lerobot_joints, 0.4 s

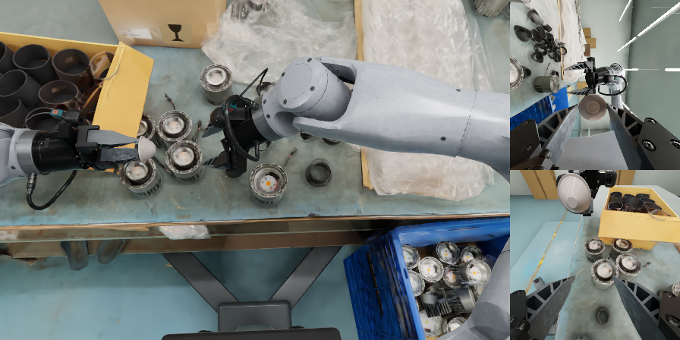R joints 4 -52 -19 -102 71 22 27, 380 81 167, 0 73 -68, 100 -1 0, 57. L joints 161 27 -114 -83 -119 44 -84, 351 188 234, 0 -100 0, 0 0 100, 44. Camera 101 -1 777, 36 -1 -93, -4 -100 0
{"right_j1.pos": 3.7, "right_j2.pos": -52.1, "right_j3.pos": -19.5, "right_j4.pos": -101.8, "right_j5.pos": 70.7, "right_j6.pos": 21.6, "right_j7.pos": 27.4, "right_grip.pos": 69, "left_j1.pos": 160.6, "left_j2.pos": 26.9, "left_j3.pos": -114.4, "left_j4.pos": -83.3, "left_j5.pos": -118.7, "left_j6.pos": 43.8, "left_j7.pos": -83.7, "left_grip.pos": 53}

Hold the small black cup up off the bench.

{"right_j1.pos": 8.8, "right_j2.pos": -60.7, "right_j3.pos": -21.8, "right_j4.pos": -96.5, "right_j5.pos": 68.3, "right_j6.pos": 37.0, "right_j7.pos": 30.6, "right_grip.pos": 69, "left_j1.pos": 160.6, "left_j2.pos": 26.9, "left_j3.pos": -114.4, "left_j4.pos": -83.3, "left_j5.pos": -118.7, "left_j6.pos": 43.8, "left_j7.pos": -83.7, "left_grip.pos": 0}
